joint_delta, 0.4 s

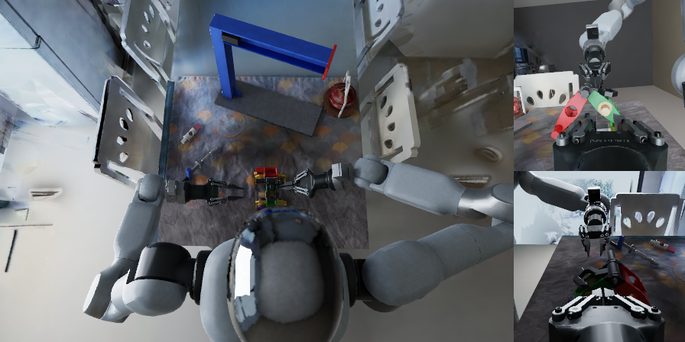R joints 7 26 -85 113 46 7 -29, 291 -35 127, -2 87 -50, 100 2 0, 4. L joints -95 54 153 -93 -29 -19 81, 275 90 116, 1 -100 -8, -100 -1 -8, 26. Camera -8 28 1217, 31 1 -95, 2 -100 -1

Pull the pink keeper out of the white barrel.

R500500500500500500500499 L548361439367529489433497
